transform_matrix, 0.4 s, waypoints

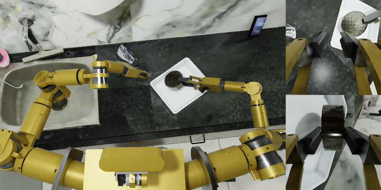R 449 -252 90, 30 82 -50, 17 47 87, 43. L 466 -45 190, 27 -50 -82, -61 -75 25, 29. Camera -34 -29 1328, 31 0 -95, -1 -100 -1
right matrix: -0.941 0.168 0.295 0.449 0.339 0.468 0.816 -0.252 -0.001 0.868 -0.497 0.090; gripper: 0.043
left matrix: 0.742 -0.614 0.269 0.466 -0.437 -0.748 -0.500 -0.045 0.508 0.253 -0.823 0.190; gripper: 0.029

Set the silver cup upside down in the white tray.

right matrix: -0.940 0.192 0.281 0.449 0.341 0.505 0.793 -0.251 0.011 0.842 -0.540 0.072; gripper: 0.083
left matrix: 0.742 -0.614 0.269 0.466 -0.438 -0.747 -0.500 -0.045 0.508 0.253 -0.823 0.190; gripper: 0.030
